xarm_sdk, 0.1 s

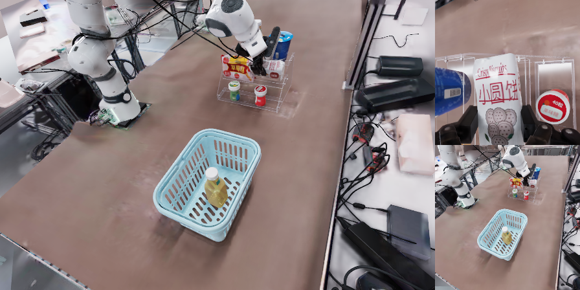R 620 313 173, 18 48 -86, -4 -87 -49, 48. Camera 879 -606 743, -36 57 -74, 90 41 -12
arm.set_servo_cartesian([620.4, 312.5, 173.0, -150.2, -8.1, -7.2])
arm.set_gripper_position(645)

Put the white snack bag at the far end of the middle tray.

arm.set_servo_cartesian([623.3, 321.5, 157.8, -149.9, -8.4, -7.3])
arm.set_gripper_position(115)
